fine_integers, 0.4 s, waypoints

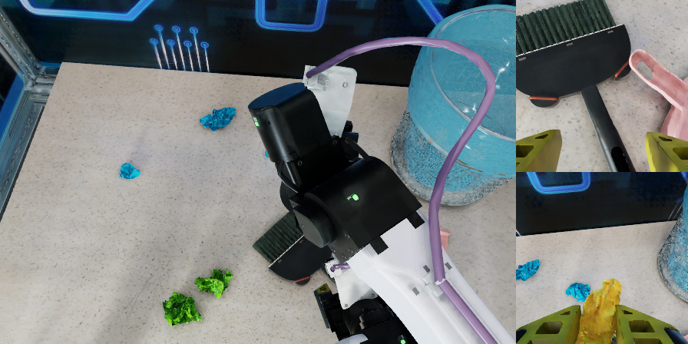R 483 -52 276, 80 -11 -59, -12 -99 3, 20. L 313 -127 80, 63 13 -77, 40 -90 17, 54. Camera 167 7 759, 44 3 -90, 9 -100 1
48264,-5187,27611,27278,-1432,13867,1954,31306,-12695,8030,28536,6878,10661,5413

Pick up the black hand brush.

48264,-5187,27611,27278,-1432,13867,1604,33194,-12315,1473,29252,6638,10404,5296
